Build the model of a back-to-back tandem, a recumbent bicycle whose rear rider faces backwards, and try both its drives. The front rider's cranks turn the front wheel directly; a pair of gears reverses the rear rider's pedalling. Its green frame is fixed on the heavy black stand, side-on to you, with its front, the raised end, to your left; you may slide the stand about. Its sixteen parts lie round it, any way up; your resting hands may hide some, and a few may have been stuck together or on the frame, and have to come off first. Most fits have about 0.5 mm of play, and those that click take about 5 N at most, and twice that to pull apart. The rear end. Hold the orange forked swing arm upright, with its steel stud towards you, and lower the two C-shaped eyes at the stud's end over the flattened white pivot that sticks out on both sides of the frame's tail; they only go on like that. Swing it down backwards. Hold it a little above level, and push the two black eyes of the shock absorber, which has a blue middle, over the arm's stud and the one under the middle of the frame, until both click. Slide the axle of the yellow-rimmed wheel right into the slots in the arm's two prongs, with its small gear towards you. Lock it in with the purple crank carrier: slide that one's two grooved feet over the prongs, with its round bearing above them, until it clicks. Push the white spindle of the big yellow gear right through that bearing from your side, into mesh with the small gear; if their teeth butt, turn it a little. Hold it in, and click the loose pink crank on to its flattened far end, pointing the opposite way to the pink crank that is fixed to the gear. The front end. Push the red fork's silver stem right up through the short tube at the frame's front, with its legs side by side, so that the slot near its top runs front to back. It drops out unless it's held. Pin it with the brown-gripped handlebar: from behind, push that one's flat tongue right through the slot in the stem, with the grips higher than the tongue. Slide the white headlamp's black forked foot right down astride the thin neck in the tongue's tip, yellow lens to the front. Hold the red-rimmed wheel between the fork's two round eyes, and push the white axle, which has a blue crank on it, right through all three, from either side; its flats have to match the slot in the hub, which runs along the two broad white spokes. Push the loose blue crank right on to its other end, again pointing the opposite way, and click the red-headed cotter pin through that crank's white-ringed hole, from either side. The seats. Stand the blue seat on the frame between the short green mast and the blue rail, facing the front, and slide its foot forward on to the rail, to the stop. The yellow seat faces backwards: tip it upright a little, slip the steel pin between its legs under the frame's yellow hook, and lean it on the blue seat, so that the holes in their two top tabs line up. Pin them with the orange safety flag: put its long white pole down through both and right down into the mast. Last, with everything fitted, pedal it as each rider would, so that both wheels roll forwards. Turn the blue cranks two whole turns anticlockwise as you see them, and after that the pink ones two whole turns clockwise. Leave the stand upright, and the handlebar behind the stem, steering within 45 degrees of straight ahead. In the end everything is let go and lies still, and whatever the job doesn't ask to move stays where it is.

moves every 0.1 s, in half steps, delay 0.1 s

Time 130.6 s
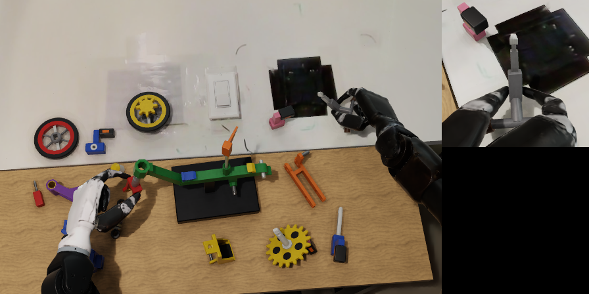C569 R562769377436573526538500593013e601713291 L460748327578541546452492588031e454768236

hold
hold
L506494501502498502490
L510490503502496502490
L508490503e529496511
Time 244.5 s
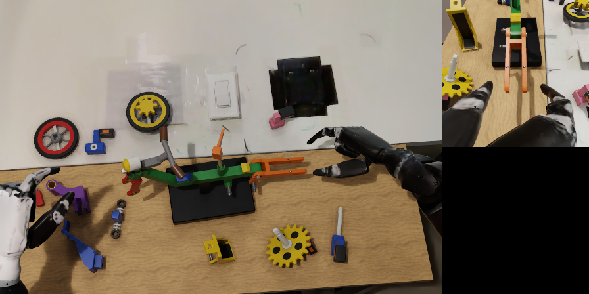C569 R544746340418556486484501599055e616727270 L440704315567524570471422555040e407754224

R486506499
R486506499
R486508497500500498500
R490506499
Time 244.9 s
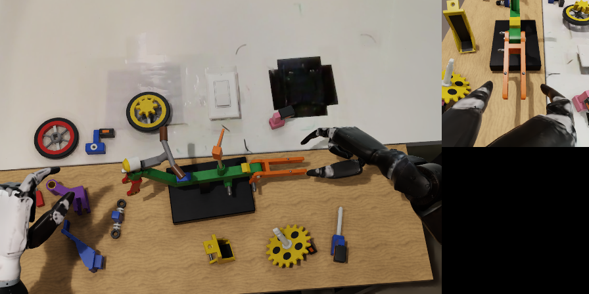C569 R542747340418556487484500599055e615728271 L440704315567524570471422555040e407754224

R496502500
hold
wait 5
R488512499499502512500
R478522498498502520500
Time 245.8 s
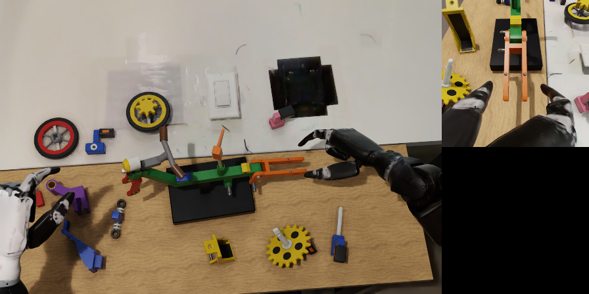C569 R541747340418555488485499599055e614730271 L440704315567524570471422555040e407754224

R477530492496500522500
R481526492495500514500
R482518494497500506500
R484512497
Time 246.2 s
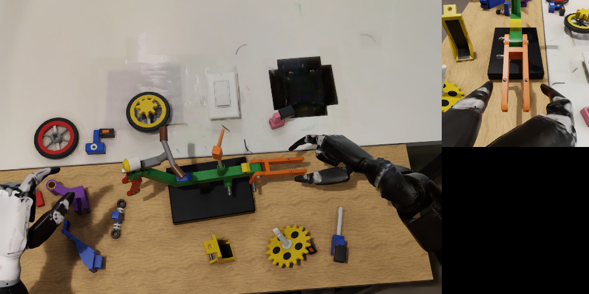C569 R537752339413548487485499599055e611734269 L440704315567524570471422555040e407754224

R490506497
R492506497
R490508497
R486508497
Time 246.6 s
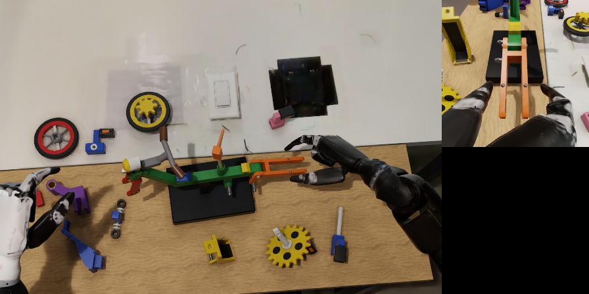C569 R535752339412546488485499599055e610736269 L440704315567524570471422555040e407754224

R490510497
R494506497498500502460
R498504498498500502460
R500504498498502500473
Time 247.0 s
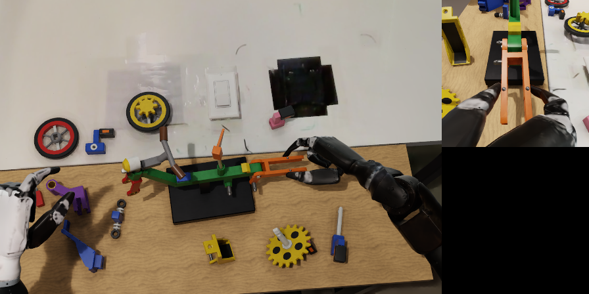C569 R533753339412546487485499599031e609737269 L440704315567524570471422555040e407754224

R502502498500500500475
R502502500500500500475
R502502500498500500475
R500502498
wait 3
L498530502491506505500
L496560502481512510500
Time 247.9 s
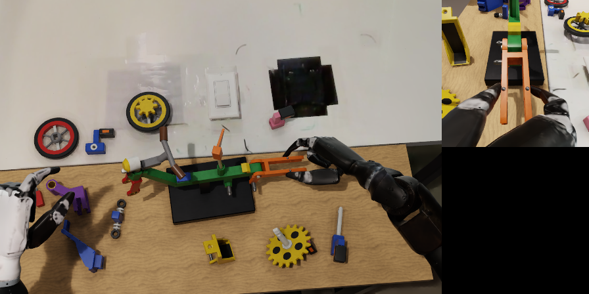C569 R533753338412546488486499599031e609737269 L441705315568525569472422556040e406753223

L494550503483508508500
R500500500500500500529 L494554501479508510500
R500500500500500500529 L498566502473512514500
R500500500500500500520 L496554502477508510500
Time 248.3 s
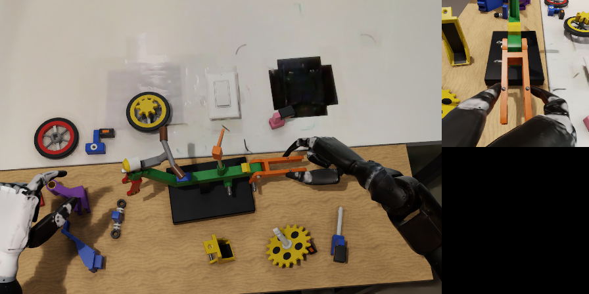C569 R533753338412546487485499599045e609737269 L440716315571539559482429568040e403751221

R500498502500500500505 L496554500477506512500
L498566498470510515500
L496572500464510519500
L494568499464508519500
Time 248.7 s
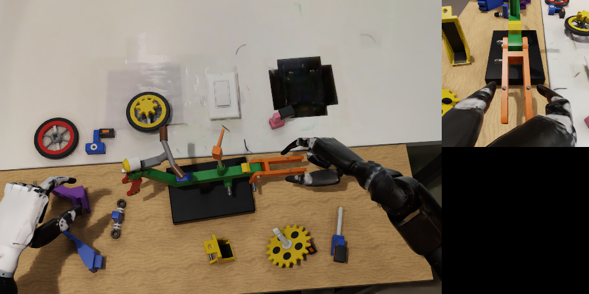C569 R533753338412546487485499599047e609736269 L440729315569557545493443582040e398746221

R522486504 L498564504466508521500
R544476506 L499564508468508521500
R557466509508504501500 L505564513470508521500
R565456514516510500500 L511566515470506519500
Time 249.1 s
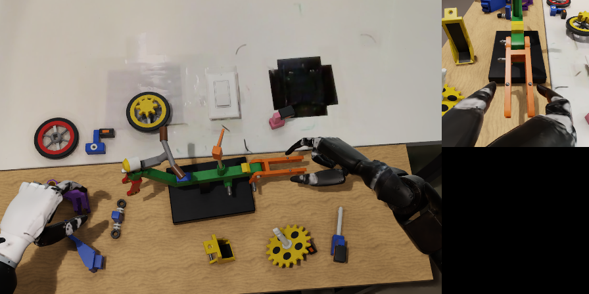C569 R537751338412546487485499599047e611735268 L440741316564572528503462592040e395742224

R544470506510506499500 L509542511481504512500
R534466499516508501500 L513542511479504512500
R536450499528510505500 L517558512472504515500
R527462494520506504500 L515542509481504510500e517506536
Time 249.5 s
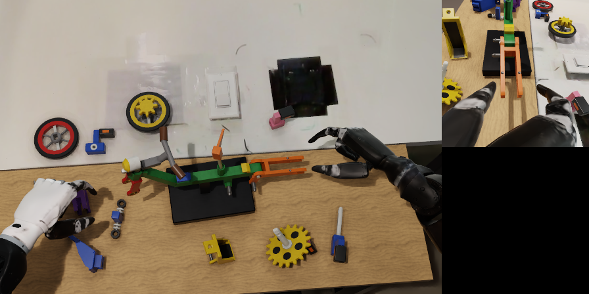C569 R546743341411545498491488599047e616732265 L442752317556582512509479597040e394740231

R529468495520510504500 L520540506479504510500e521510536
R525454494530512505500 L524556504471504513500
R523454488533512507500 L520534506481504508500
R523460486531512507500 L510508505
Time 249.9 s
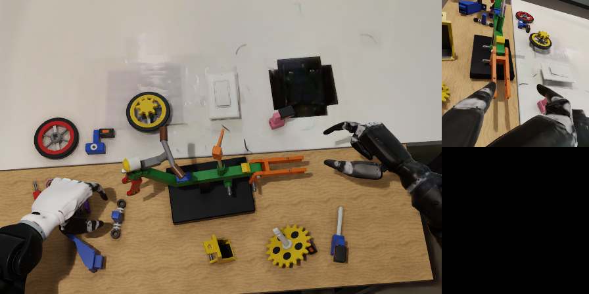C569 R551733341410541513500469595047e619733260 L445762318549587496512497599040e397740238

R524466482528514505500e516508459
R524464478528518505500 Le512514499
R525454474530518501500 Le514516497
R521446472528518501500
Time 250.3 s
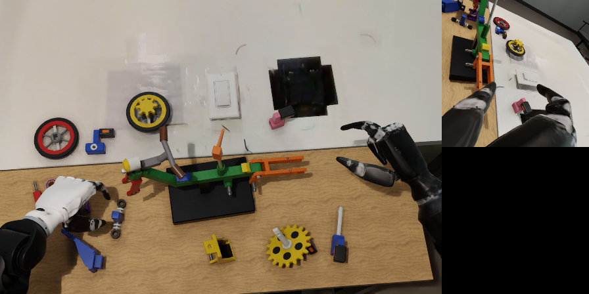C569 R556723337411531534513446583047e622735252 L445762319548587496513498599040e399741240

R519440472526516500500
R515436471528516499500
R510456481518510498500
R508462481516510500500
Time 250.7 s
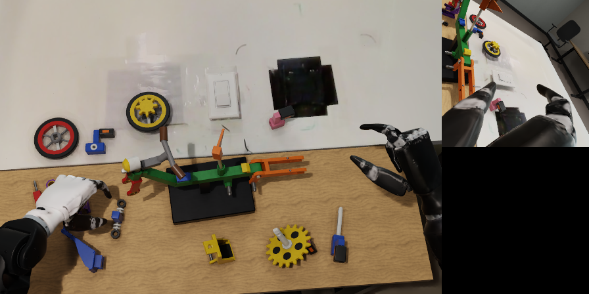C569 R559711333415524547520432571047e624735247 L445762319548588495513498599040e400742240

R514460483516512500500 Le514516497
R510460481516510500500 Le514516497
R507474487512508499500 L504500500
R507478489510508501500
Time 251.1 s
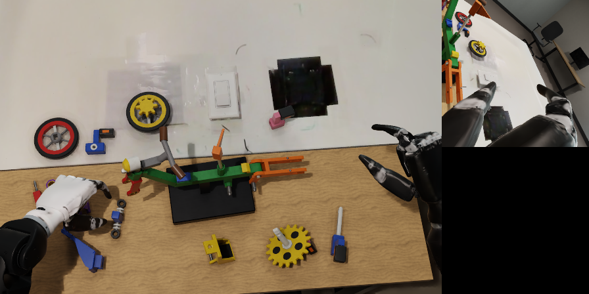C569 R561704330419519556525426562047e624735245 L446762319548587495513498599040e401743240

R509480491508508501500
R509482491508506501500
R507484491506506499500e491516493
R507486493506506499500e489518493
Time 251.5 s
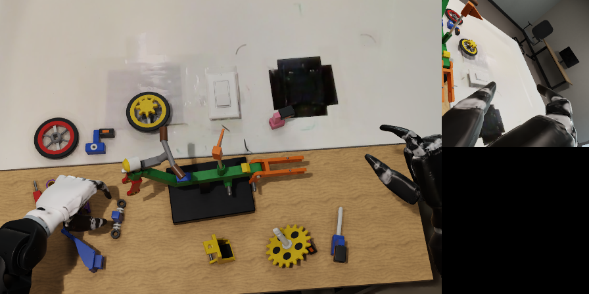C569 R563700329423517561528422556047e624736244 L445762319548588495513498599040e401743240

R503488492506504503500
R503490492504504502500
R505490492504504500500
R503494494
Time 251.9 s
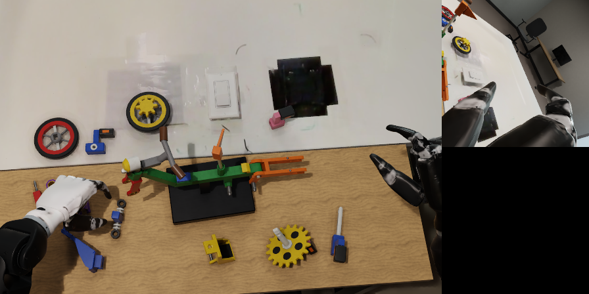C569 R564698328424514563529421553047e623738244 L445762319548588495513498599040e401743240

Re494508497
Re494508499
hold
hold
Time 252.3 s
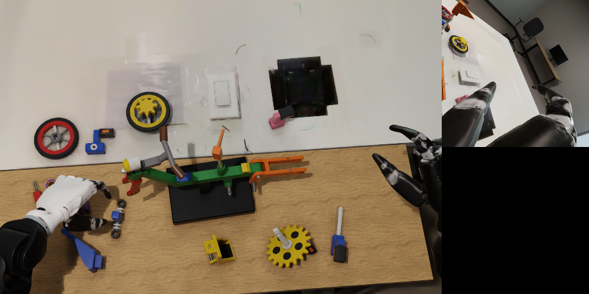C569 R564697328425513564530420552047e623738243 L445762319548588495513498599040e401743240

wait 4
L506512497
L511522493
L515524491500498498500
L513520495
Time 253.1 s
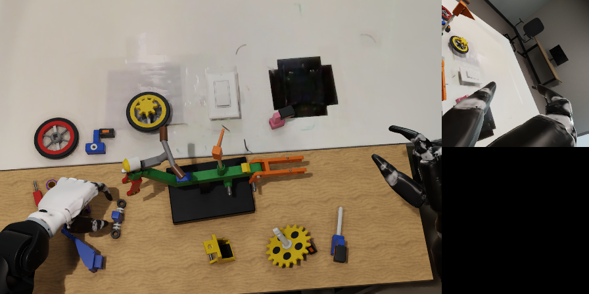C569 R564697328425513564530420552047e622738243 L446765318548588496512498599040e402745239

L512518497
L510516499
L510514499e518518498
L510514497e520520496
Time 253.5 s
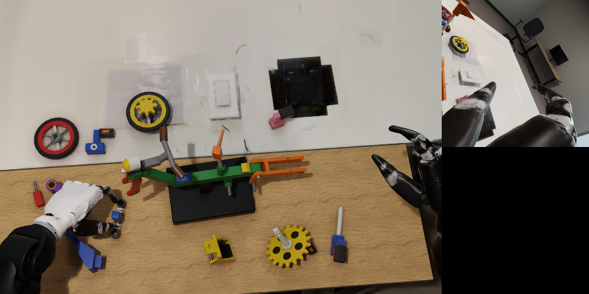C569 R564697328425513564530420552048e622738243 L448768318548588496512498599040e404747238

L512514497
L506510499
L502504500500500500460
L500502500500500500460
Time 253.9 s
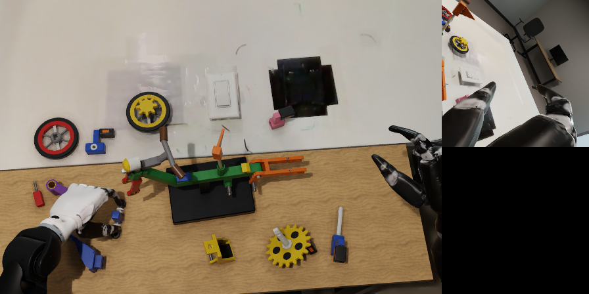C569 R564697328425513564530420552048e622738243 L449770317548587496512499599028e407749237

L502500500500500500489
L502500500500500500491
L502500500500500500491
L500500500500500500491
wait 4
R482512500493488507500 L500472500
R462524498485478515500 L500446502
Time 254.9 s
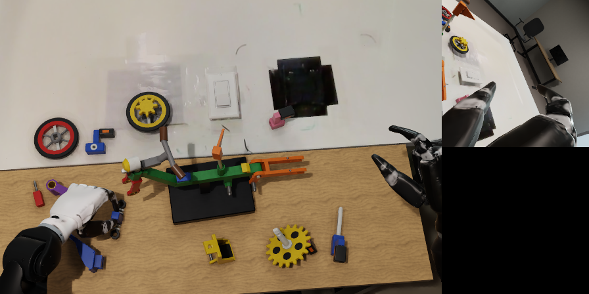C569 R564697327424513563530420553048e622739243 L450770317548587495512499599015e406749237

R458528498482474516500 L501432488512504497490
R458524496482474516500 L500424478523508492490
R472514497489484513500 L498448476519506494490
R472510497489484511500 L509462467515508493490
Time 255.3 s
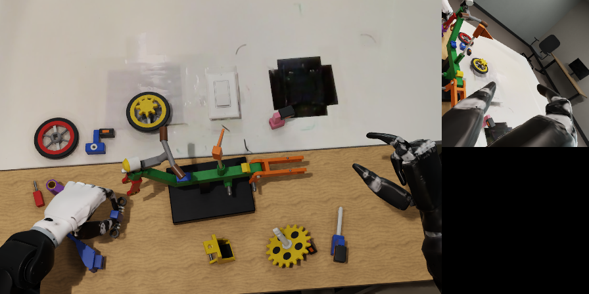C569 R556703326413511548528431567048e619741244 L451757314552586501515489598015e404748236

R468512495487480513500 L524458456515512489490
R470512495489482513500e481516510 L524462458515512489490
R471510493489482513496 L532466461515512487490
R469510493485480515500 L544466460514516483490
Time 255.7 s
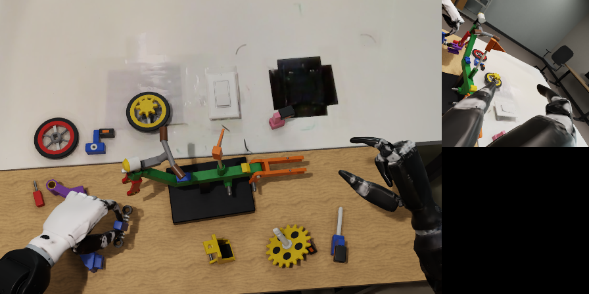C569 R551705325408508537525438575048e617743246 L456750307557582505521479596015e404749231

R472508495487482513500 L542472464511514485490
R472508493489482513500 L545470474513514485490
R471508491485478515500 L554464477514516481490
R474508494487482513500 L548468482512514483490e530522505
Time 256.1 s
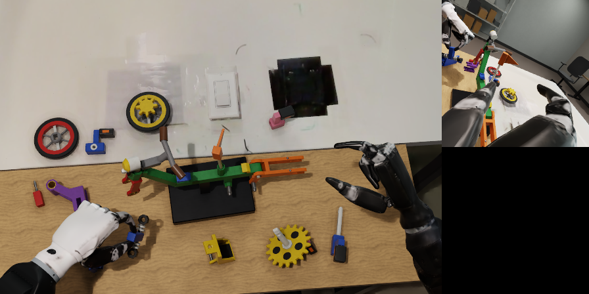C569 R546707323403502524519449584048e615745247 L464744301566575506528469591015e406752228

R476504496487484511500 L547462494515512485490
R472504493485480513500 L552452503520512484490
R476504494487484511500 L548456502517512486490
R478504496487484511500 L548450506517512488490
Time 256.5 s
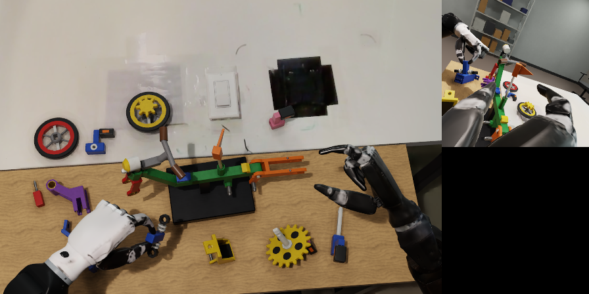C569 R540709321401495510511460591048e612746249 L474736300574567508531455584015e412755231

R476506496483482512500 L549444513521512488490
R476506496485484511500 L547442512521512488490
R476506496485484511500 L545442512521510488490
R478506498481482510500 L545438512521510490490
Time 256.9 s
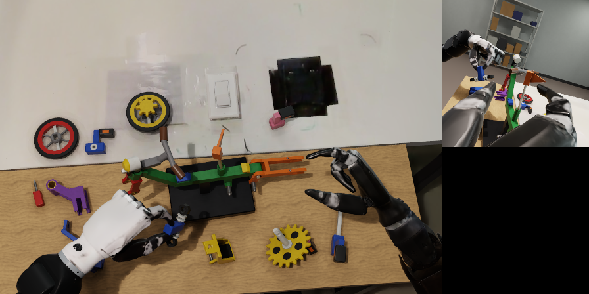C569 R537710319401489501504469595048e611747250 L481727302579560510533444576015e417756237

R478506498481484508500 L545438512521512490490
R478508500483484506494 L545436510519512490490
R476510498481482508494 L546436506517512488490
R478510502481484508500 L546438504517514488490
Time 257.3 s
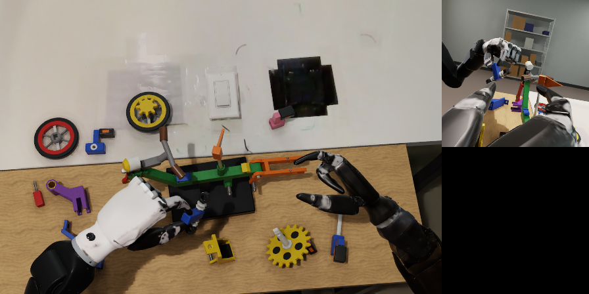C569 R532712318402481489492483598044e608748253 L491714304585552512534431564015e423755248

R472512499477482508500 L546442500513514489490
R468514499473478510500 L546440498511516489490
R462514496473476512500 L530460497507512493490
R462512496473478514500 L512482499504504496490
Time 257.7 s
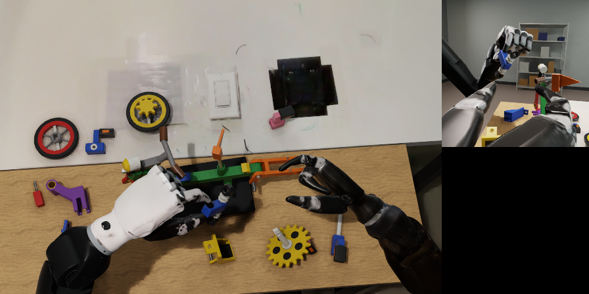C569 R526716317406472479479500598044e605749256 L498705304588546508535425556015e428753255

R460510494474476516500e482500524 L502494498
R460508494474476518500e481498526
R460504494478476518500
R463498492480476520500 Le488494501
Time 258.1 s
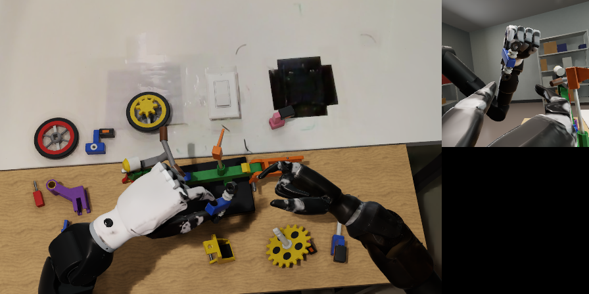C569 R520718316413459472464513592044e602750259 L499704304589546508534424555015e429752256

R463496490480476522500 Le488494501
R465494491480478522500
R474496496487486515500
R478494496489488513500e485500515
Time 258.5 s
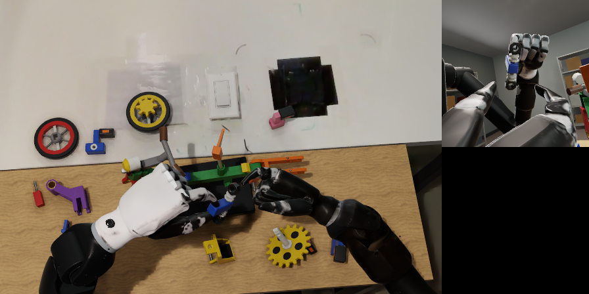C569 R513717313426442466447518583044e595752261 L499704304589545507534424555015e428752256

R480494496489486515500e484498517
R482494496491486515500
R488494501493492509500
R486494499493492511500
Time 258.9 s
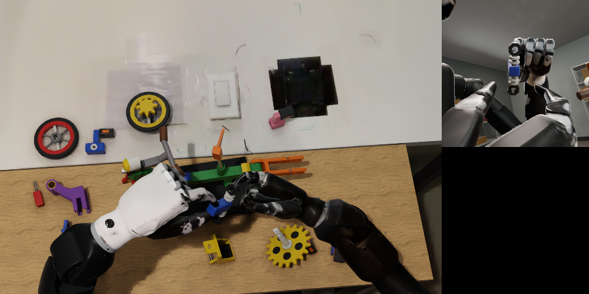C569 R510717312434433464439519577044e591753263 L499704304589545507534424555015e428752256

R488492497491490513500
R484492497491488515500
R484494497493490513500
R490496499495494508500
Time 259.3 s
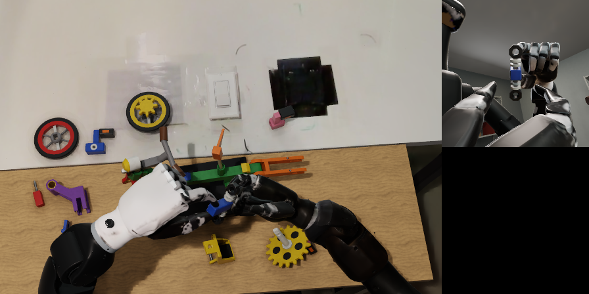C569 R508716311443426464432517571044e588755263 L499704304589545507534424555015e428752256

R496496502
R498498504
hold
hold
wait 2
